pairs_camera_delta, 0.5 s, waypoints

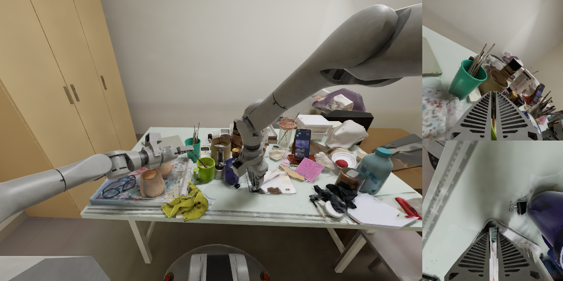R 203 204 770, 21 77 60, -52 -43 74, 14. L -98 40 814, 64 -11 76, 68 -38 -63, 6. Base. Camera 593, -1 -86 -50

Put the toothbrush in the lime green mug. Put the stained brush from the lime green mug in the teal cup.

R: position x=-11 y=-35 z=-14 rotation rx=+0.4 ry=+0.3 rz=+2.9 grip=-14 | L: position x=-9 y=-85 z=-47 rotation rx=+1.3 ry=-6.0 rz=+8.1 grip=-6
